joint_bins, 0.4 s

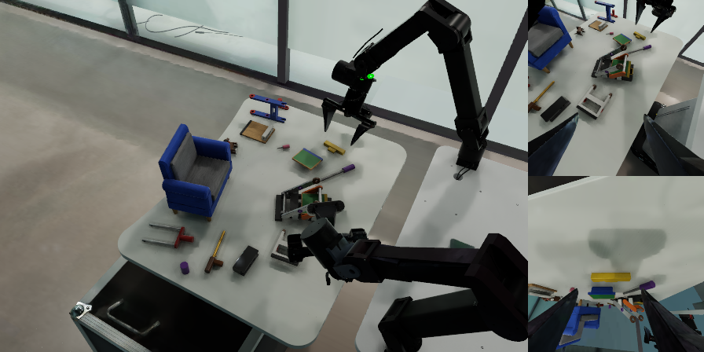R joints -9 116 64 -35 -31 95, 358 -257 43, 9 49 -87, -98 20 1, 92. L joints -10 61 20 -9 33 34, 237 166 131, 43 -63 -65, -83 -56 0, 93. Camera 58 757 1024, 32 -58 -75, -88 -48 0

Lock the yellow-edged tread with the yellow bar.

131 133 125 139 128 132 250 128 128 128 128 128 128 255
